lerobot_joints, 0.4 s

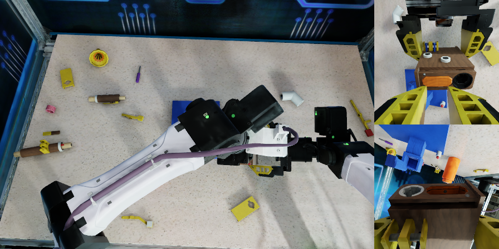R joints 5 87 48 -21 -66 101, 290 -125 154, 11 93 -34, -94 -1 -33, 76. L joints -55 113 119 -68 -3 39, 276 -81 229, 29 -34 -89, -95 1 -32, 22. Camera 34 34 826, 43 1 -90, 4 -100 1
{"right_j1.pos": 5.5, "right_j2.pos": 86.8, "right_j3.pos": 48.0, "right_j4.pos": -21.5, "right_j5.pos": -66.5, "right_j6.pos": 101.1, "right_grip.pos": 82, "left_j1.pos": -55.3, "left_j2.pos": 113.5, "left_j3.pos": 119.2, "left_j4.pos": -68.4, "left_j5.pos": -2.6, "left_j6.pos": 38.9, "left_grip.pos": 24}

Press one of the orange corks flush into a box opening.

{"right_j1.pos": 5.2, "right_j2.pos": 87.4, "right_j3.pos": 48.6, "right_j4.pos": -22.6, "right_j5.pos": -66.5, "right_j6.pos": 100.0, "right_grip.pos": 38, "left_j1.pos": -55.3, "left_j2.pos": 112.4, "left_j3.pos": 118.9, "left_j4.pos": -67.8, "left_j5.pos": -2.5, "left_j6.pos": 38.6, "left_grip.pos": 23}
